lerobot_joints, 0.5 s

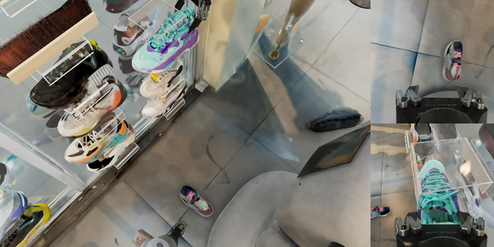R joints 18 46 -45 53 28 -13 -74, 646 -229 663, 16 59 -79, 98 -20 5, 78. L joints 28 -29 60 -93 -119 21 -20, 243 233 268, 1 -34 -94, 20 -92 33, 75. Camera 190 265 1355, 28 -31 -91, -75 -67 0
{"right_j1.pos": 18.5, "right_j2.pos": 45.8, "right_j3.pos": -44.5, "right_j4.pos": 53.4, "right_j5.pos": 28.1, "right_j6.pos": -13.3, "right_j7.pos": -74.5, "right_grip.pos": 75, "left_j1.pos": 27.6, "left_j2.pos": -28.7, "left_j3.pos": 60.0, "left_j4.pos": -92.7, "left_j5.pos": -119.1, "left_j6.pos": 21.1, "left_j7.pos": -20.2, "left_grip.pos": 73}

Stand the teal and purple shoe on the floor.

{"right_j1.pos": 15.6, "right_j2.pos": 32.9, "right_j3.pos": -43.3, "right_j4.pos": 67.8, "right_j5.pos": 30.5, "right_j6.pos": -14.5, "right_j7.pos": -73.6, "right_grip.pos": 37, "left_j1.pos": 27.6, "left_j2.pos": -28.7, "left_j3.pos": 60.0, "left_j4.pos": -92.7, "left_j5.pos": -119.1, "left_j6.pos": 21.1, "left_j7.pos": -20.2, "left_grip.pos": 73}
